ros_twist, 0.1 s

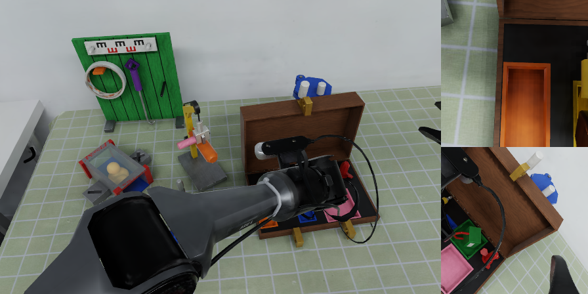R 307 -233 294, 79 32 -52, 60 -56 58, 33. L 368 -68 45, 50 5 -87, 13 -99 1, 4. Camera 18 34 588, 66 3 -75, -1 -100 -5

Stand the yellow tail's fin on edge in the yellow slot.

right_twist: {linear: {x: 0.000, y: 0.000, z: 0.000}, angular: {x: 0.00, y: 0.00, z: 0.00}}
right_gripper: {position: 0.034}
left_twist: {linear: {x: 0.004, y: 0.001, z: 0.004}, angular: {x: 0.00, y: 0.00, z: 0.00}}
left_gripper: {position: 0.000}
